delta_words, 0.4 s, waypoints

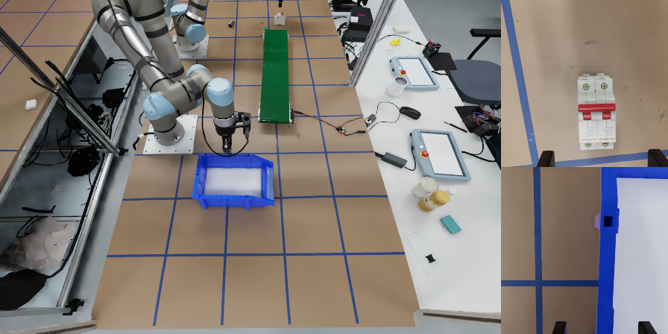R -103 806 546, 0 100 0, 1 0 -100, 52. L 188 858 1753, -1 100 0, -11 0 -99, 65. Camera 995, -2 87 49, 100 2 0

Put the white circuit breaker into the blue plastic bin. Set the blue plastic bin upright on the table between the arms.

R right 5 down 72 near 7 cw 2 open 1 L right 9 down 97 ccw 1 close 1
